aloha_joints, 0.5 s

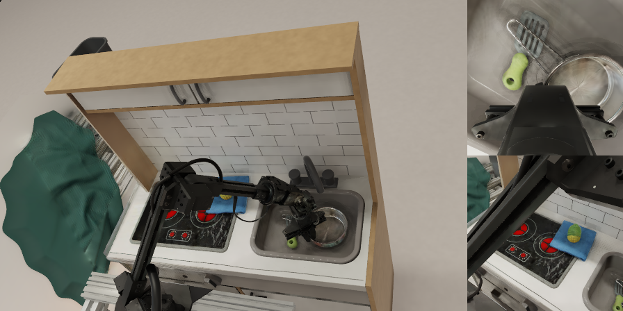R joints -42 45 7 1 39 -80, 268 -243 26, -1 1 -100, 60 -80 -1, 5. Camera -195 -503 913, 56 42 -72, 26 -91 -32
[-0.736, 0.777, 0.128, 0.020, 0.682, -1.392, 0.08]

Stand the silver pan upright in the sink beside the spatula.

[-0.739, 0.787, 0.119, 0.018, 0.667, -1.395, 0.39]
